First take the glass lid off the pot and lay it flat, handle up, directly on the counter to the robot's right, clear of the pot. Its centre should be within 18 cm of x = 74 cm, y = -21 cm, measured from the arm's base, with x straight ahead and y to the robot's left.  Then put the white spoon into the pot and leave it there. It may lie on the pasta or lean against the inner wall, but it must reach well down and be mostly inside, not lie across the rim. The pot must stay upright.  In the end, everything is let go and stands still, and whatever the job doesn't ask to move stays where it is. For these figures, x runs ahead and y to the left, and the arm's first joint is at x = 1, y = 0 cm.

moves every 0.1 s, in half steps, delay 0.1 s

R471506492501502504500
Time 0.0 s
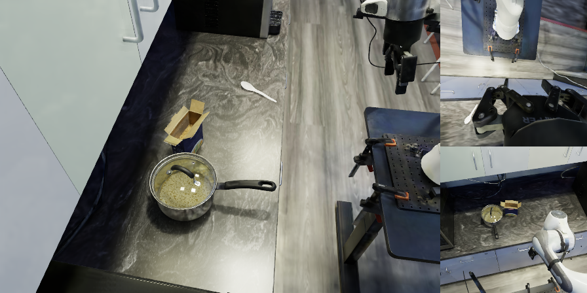C552 R607643406518596478490480403087e712569405

R442510484505504507500
R425514480506506509500
R412514472506508509495
R402512470506510509495
R395510468506512509495
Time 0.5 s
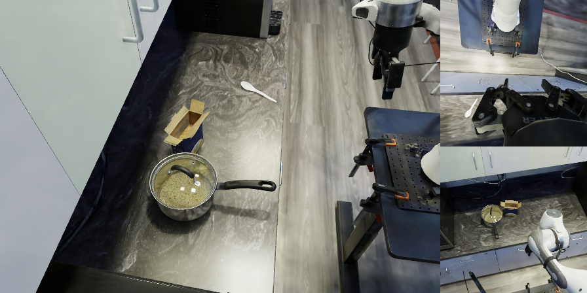C552 R596646403512598481489483402082e707567405

R419506474504510505500
R417506475504510505500
R411506475505510507500
R400506470506510510500
R421504475503508507500
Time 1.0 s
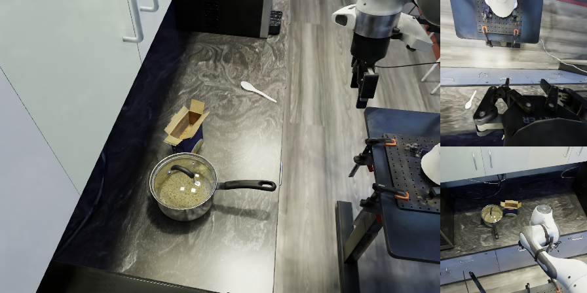C552 R581648400506599485486486402082e696564405

R419506474503510507500
R413506474503510507500
R400506470506512509500
R419504474505510507500
R415508475505508507494
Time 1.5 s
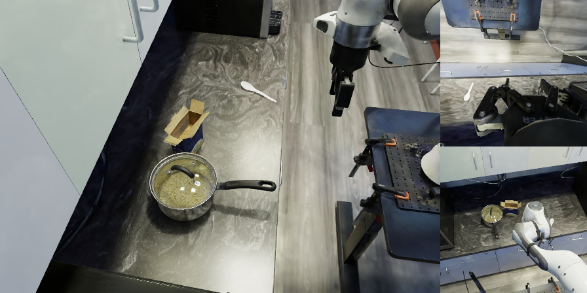C552 R568651395501599487482488402082e686563404

R410508477506508509494
R401510477508510510500
R420506482507508508500
R417508481507508508500
R411508481508510510500
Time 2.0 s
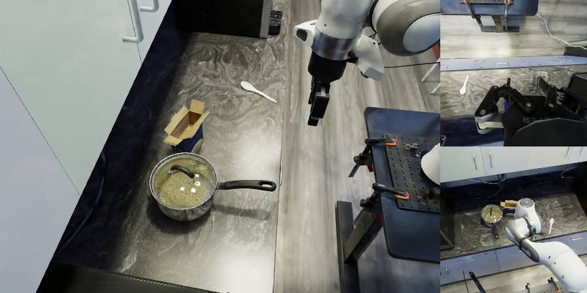C552 R554653391496599490479489403076e675563404

R399508479511510511500
R420506482507508508500
R415508480507508508495
R408510480508510510495
R399510477509510512500
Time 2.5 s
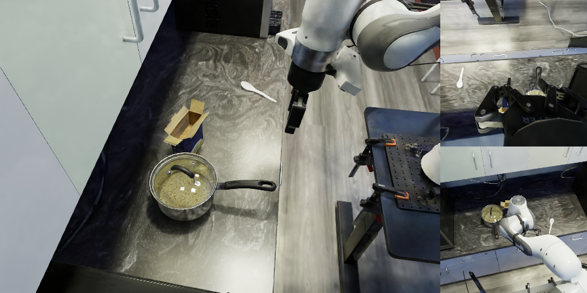C552 R540656388490599494475492403071e664564403

R417508481507508508500
R415508480507508508500
R408508478508510510500
R396508476509510512500
R417506479506508509500
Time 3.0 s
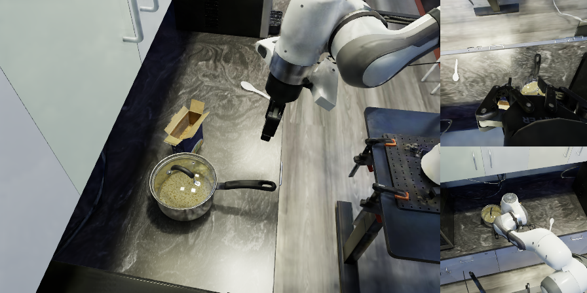C552 R526658384484599499472495404071e653567402

R412508479506508509496
R406508479506510510500
R396508476507510512500
R415506480506508510500
R412508479506508510500
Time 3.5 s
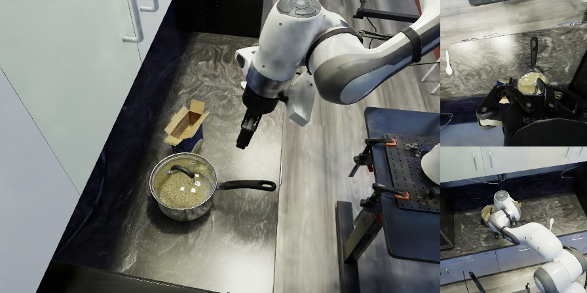C552 R512661380479598503468496405067e642572400

R406508479508510510500
R395508479509510512500
R414506482506508510500
R410510484506510510495
R405508483509510512495
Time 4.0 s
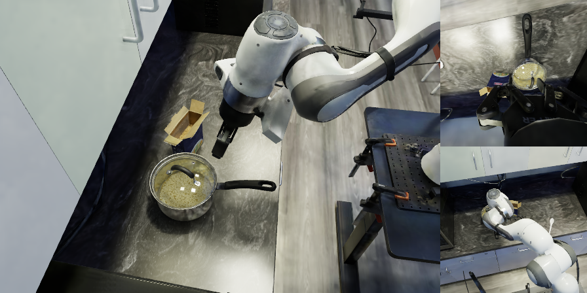C552 R499663376475597507465497406066e631579398

R398506482509510512500
R414506484508508510500
R421506486507508508500
R432504492507508506500
R440500494507508506500
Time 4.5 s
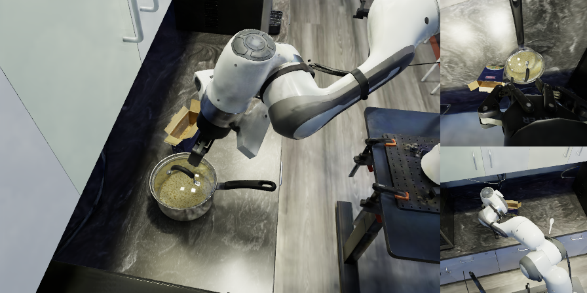C552 R485666373470595510462497408062e622588395

R447496495509508505500
R454496497508508503500
R463496498508508503500
R467496498506506504500
R470496501506506504500
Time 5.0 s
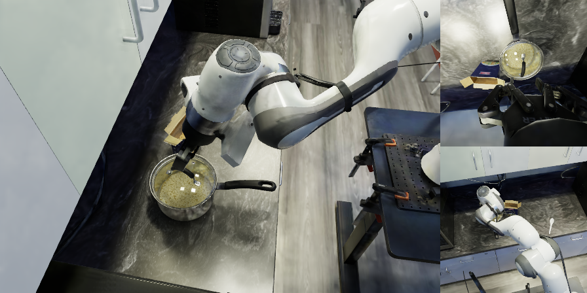C552 R478667371467594512460498408062e616594392

R473494502505506502500
R473494502505506502500
R479494502505506502500
R484494504505506502500
R491492504506506500500
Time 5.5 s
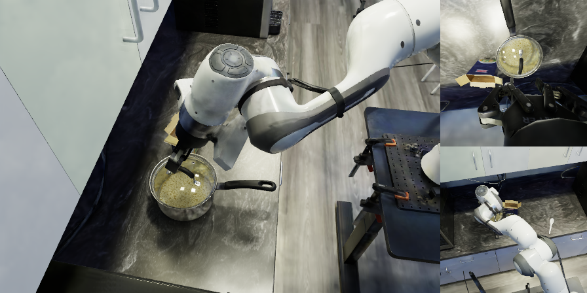C552 R475667370466593513459498409062e614598391

R494492507506504500500
R496490506504504500500
R496492506504504500500
R498494505
R499496503
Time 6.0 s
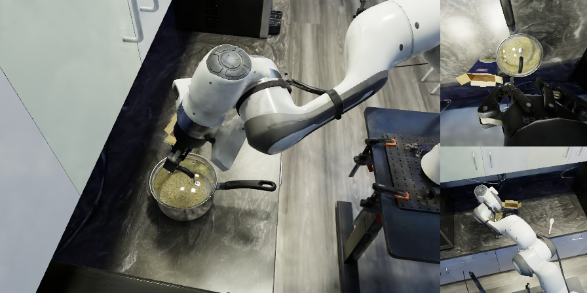C552 R474667371467593515458499409062e613599391

hold
hold
hold
hold
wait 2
R503526503500498500487
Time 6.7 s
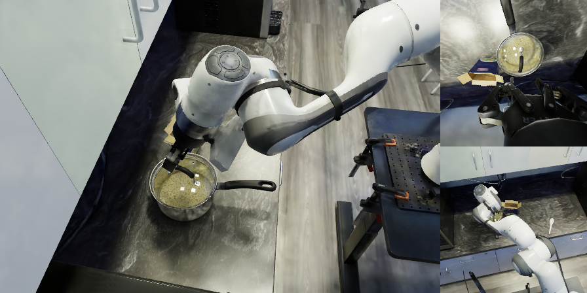C552 R474666371467593516457500410062e613600390

R505546507500498500487
R507560508500498500491
R506560509
R505544507
R504534505
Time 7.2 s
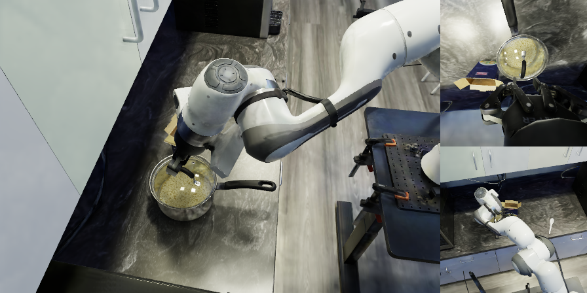C552 R475675372468593517457502410049e612601390

R505528502
R504524500
R504524500
R503524501
R503524501
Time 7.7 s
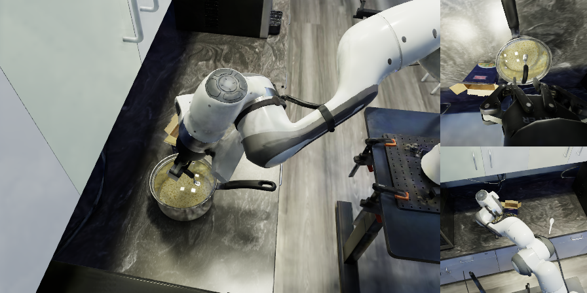C552 R475679372468593517457502410049e612601390

R503522501
R503516501498496505490
R502510499498496505490
R503506501497498503483
R504504500497498503491
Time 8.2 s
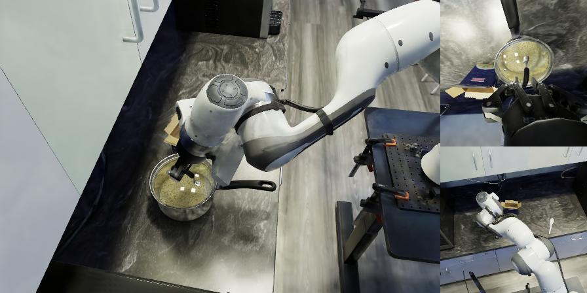C552 R475682372467593516458501409037e611602390

R503504501497498503463
R504504500497498503470
R505504502498498501474
R508500503498500501484
R509498501498500501486
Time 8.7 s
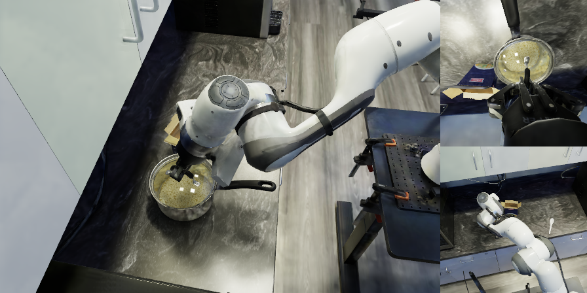C552 R474683372466593516459500409014e611602390

R509500501499500498486
R509500501499500498486
R506500500
R504500499
hold
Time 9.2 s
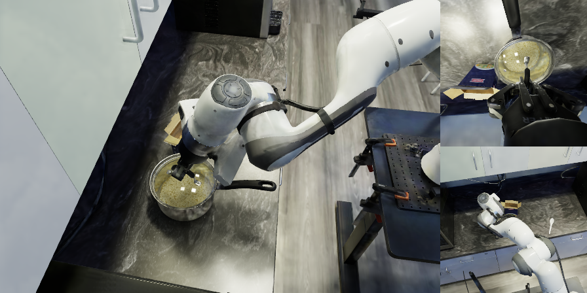C552 R475683373466593515459500409014e612600391

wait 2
R500470500
R500440500
R530412488
R560390472
R583402482
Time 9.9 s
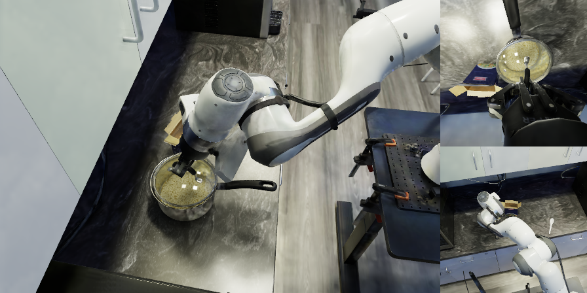C552 R477676372466593515459499409014e616596391

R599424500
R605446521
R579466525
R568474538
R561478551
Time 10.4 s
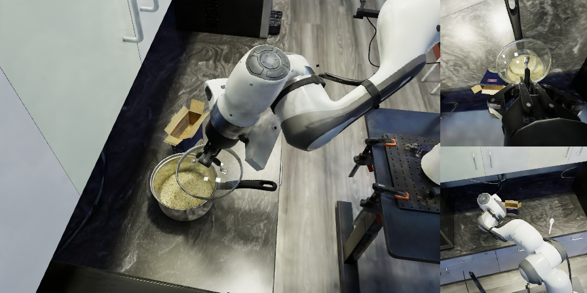C552 R494667372469594515459501409014e628582394

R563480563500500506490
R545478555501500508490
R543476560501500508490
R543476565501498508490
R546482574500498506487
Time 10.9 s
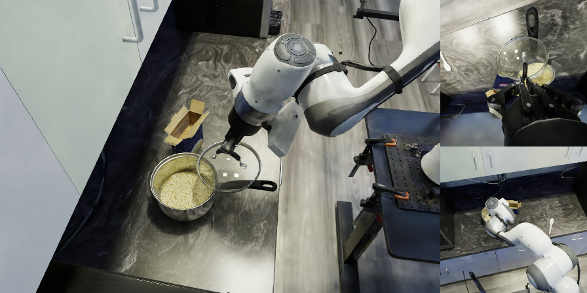C552 R505667382469594515457500410003e638574397

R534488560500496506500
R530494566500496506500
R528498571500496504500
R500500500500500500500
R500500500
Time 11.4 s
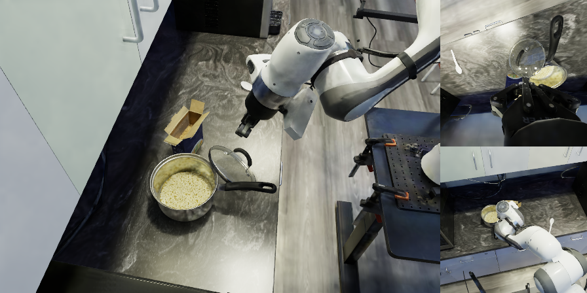C552 R514668393469594516456501410000e645570400

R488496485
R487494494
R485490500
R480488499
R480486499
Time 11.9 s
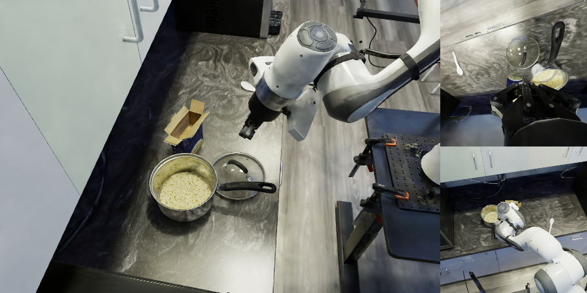C552 R515669391470594516457501410000e646570400

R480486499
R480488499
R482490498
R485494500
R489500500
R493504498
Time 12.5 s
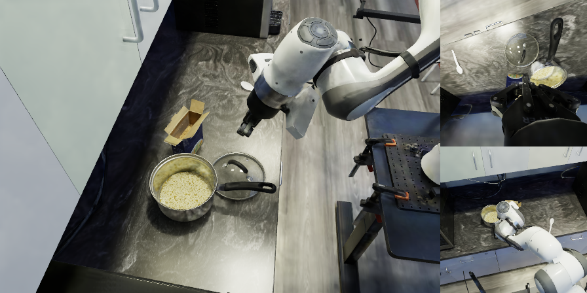C552 R514667392468593516457500410000e646570400

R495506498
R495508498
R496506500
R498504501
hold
